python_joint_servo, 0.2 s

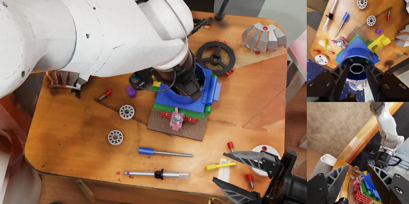R joints -33 -35 -46 -84 -25 -47 -68, 277 -115 178, 37 93 7, 69 -33 64, 51. L joints -6 -89 49 -68 68 -34 6, 470 -52 144, 13 -22 -97, 86 51 0, 34. Camera 95 19 924, 39 -1 -92, -2 -100 0
right.servo_j([-0.576, -0.616, -0.801, -1.465, -0.431, -0.816, -1.195])
right.gripper.move(0.051)
left.servo_j([-0.107, -1.545, 0.851, -1.187, 1.190, -0.596, 0.105])
left.gripper.move(0.034)

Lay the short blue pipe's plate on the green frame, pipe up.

left.servo_j([-0.102, -1.547, 0.852, -1.182, 1.191, -0.593, 0.108])
left.gripper.move(0.000)
